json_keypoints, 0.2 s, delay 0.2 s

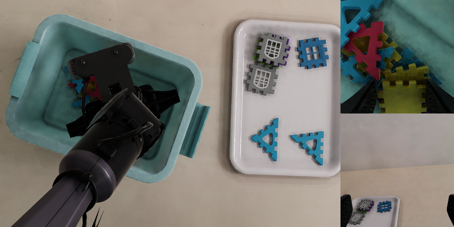R 188 -281 225, 99 11 -12, 9 -99 -12, 100. L 308 136 28, 15 8 -99, 35 -94 -3, 51. Camera 264 103 729, 5 -6 -100, 3 -100 7
{"right": {"points": [69.3, -294.2, 239.2, 182.2, -222.3, 232.1, 193.3, -340.7, 218.2]}, "left": {"points": [289.9, 125.7, 146.4, 320.1, 102.5, 27.3, 295.7, 168.7, 29.1]}}

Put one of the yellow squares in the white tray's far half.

{"right": {"points": [69.2, -294.2, 239.3, 182.2, -222.3, 232.2, 193.3, -340.8, 218.4]}, "left": {"points": [289.6, 125.6, 146.5, 316.8, 110.7, 27.6, 298.6, 160.2, 28.9]}}
